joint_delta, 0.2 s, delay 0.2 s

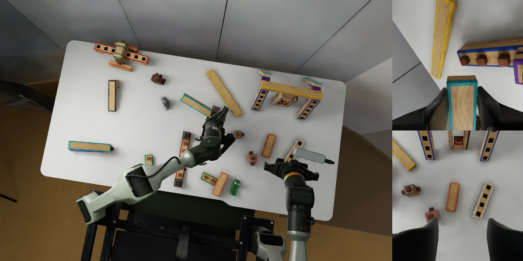R joints 2 65 -50 -7 52 7, 277 -315 264, 45 -5 -89, -3 -100 5, 46. L joints -55 132 -103 42 50 35, 406 -56 107, 62 4 -79, -73 41 -55, 31. Camera 210 -23 1295, 11 2 -99, 18 -98 0

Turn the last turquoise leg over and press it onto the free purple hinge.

R600610405413509576501 L474524468544512568469
